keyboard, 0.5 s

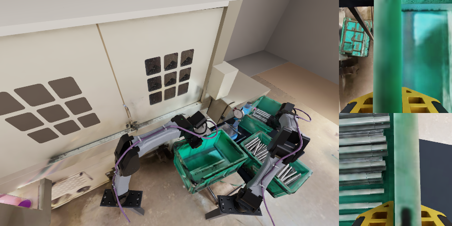R 723 756 550, 39 86 33, 65 0 -76, 8. L 157 666 368, 44 89 11, 41 -9 -91, 8. Camera 858, 1 75 66, 100 -1 0

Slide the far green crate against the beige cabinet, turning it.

R> a27 r5 w17 i1 e5 x8 L> x8
